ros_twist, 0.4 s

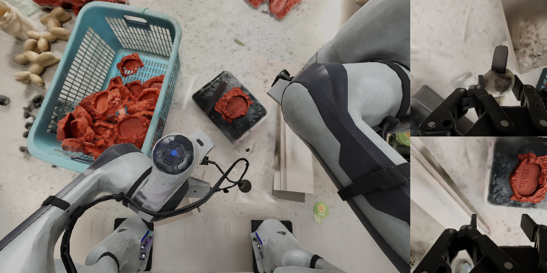R 495 -262 307, 2 0 -100, 69 72 1, 66. L 320 44 176, -2 4 -100, 4 100 4, 44. Camera 313 -30 789, 16 2 -99, 0 -100 -2

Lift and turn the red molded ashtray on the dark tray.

right_twist: {linear: {x: 0.123, y: 0.193, z: -0.114}, angular: {x: 0.01, y: 0.01, z: 0.00}}
right_gripper: {position: 0.066}
left_twist: {linear: {x: -0.099, y: 0.150, z: -0.021}, angular: {x: 0.00, y: 0.00, z: 0.00}}
left_gripper: {position: 0.004}
